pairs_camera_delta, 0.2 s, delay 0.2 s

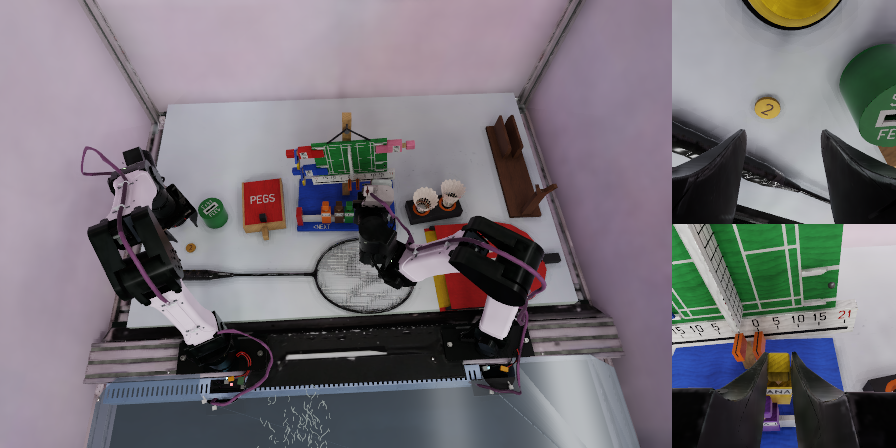R 76 -79 978, 0 -88 48, 100 2 4, 16. L -389 14 1035, -7 32 95, 74 -62 26, 55. Camera 978, -2 -47 -88

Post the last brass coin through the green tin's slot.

R: position x=+4 y=+13 z=+15 rotation rx=-2.2 ry=+2.4 rz=-1.9 grip=-16 | L: position x=-6 y=+15 z=+15 rotation rx=-5.0 ry=+2.7 rz=-2.0 grip=+1
